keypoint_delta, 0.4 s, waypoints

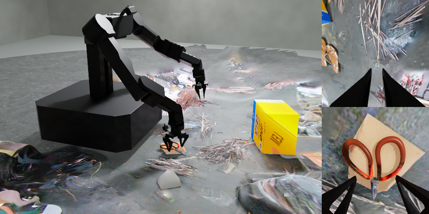R 83 872 1722, -1 100 -2, 77 2 64, 94. L 274 711 2146, 16 98 -13, -97 18 16, 25. Camera 893, 0 34 94, 100 0 0

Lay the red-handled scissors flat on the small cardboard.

R493449489499502499506499506 L499500499498501502507499500
